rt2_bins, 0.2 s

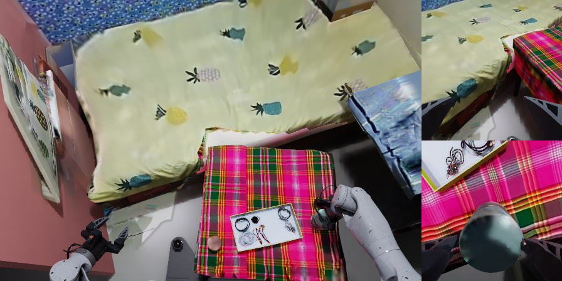R 344 -411 127, -1 0 -100, 94 -34 -1, 78. L 255 416 251, 75 -29 -59, -38 -93 -2, 79. Camera 74 46 1357, 44 3 -90, 4 -100 -1

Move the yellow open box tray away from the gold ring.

0 121 142 152 128 128 128 0 128 128 128 128 128 128 0
